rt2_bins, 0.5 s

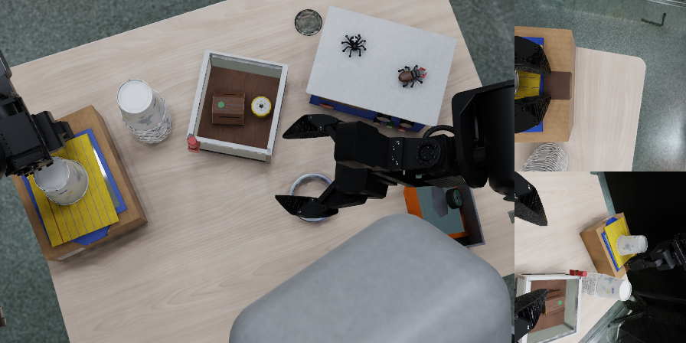R 310 -34 212, 32 69 -64, 91 -42 0, 81. L 479 288 98, 21 2 -98, 13 -99 0, 26. Camera 157 50 1233, 15 -5 -99, -31 -95 0

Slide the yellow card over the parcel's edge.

0 128 128 128 128 128 128 30 117 126 129 128 128 128 186
